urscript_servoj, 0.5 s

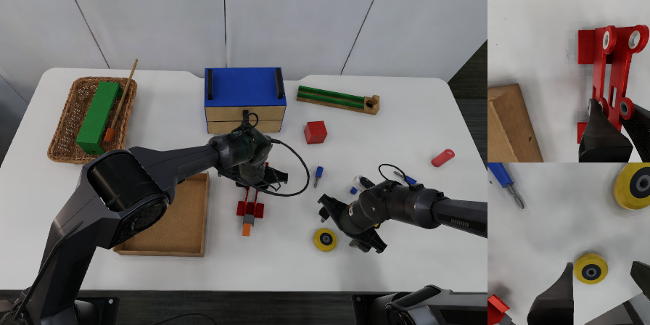R joints 19 87 -25 -6 28 69, 181 -248 56, 4 2 -100, -70 -71 -4, 77. L joints -49 131 -94 0 51 -40, 300 -43 51, 5 -7 -100, -15 -99 6, 27. Camera 0 10 733, 47 -4 -88, -2 -100 3
servoj([0.3290, 1.5166, -0.4283, -0.1113, 0.4895, 1.1992]) # right
rq_move(58) # right
servoj([-0.8577, 2.2831, -1.6329, 0.0007, 0.8907, -0.7033]) # left
rq_move(185) # left

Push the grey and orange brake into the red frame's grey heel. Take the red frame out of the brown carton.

servoj([0.3098, 1.5103, -0.4089, -0.1147, 0.5342, 1.1973]) # right
rq_move(57) # right
servoj([-0.9583, 2.3423, -1.6939, 0.0286, 0.8714, -0.1757]) # left
rq_move(255) # left
